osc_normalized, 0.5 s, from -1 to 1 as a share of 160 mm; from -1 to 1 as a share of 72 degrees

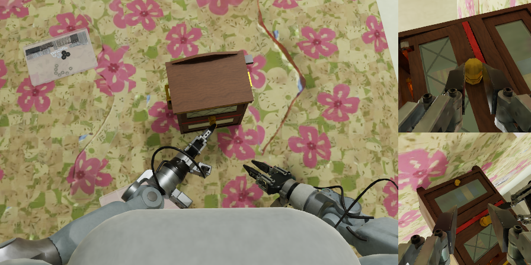R 279 -146 134, 58 66 -48, -43 75 51, 36. L 386 -38 157, 75 -61 -25, -7 29 -95, 18. Camera 97 6 1200, 26 0 -97, -2 -100 0

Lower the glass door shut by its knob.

[0.000, 0.000, 0.000, 0.000, 0.000, 0.000, 0.29, 0.010, 0.003, -0.008, 0.004, -0.018, 0.004, 0.37]
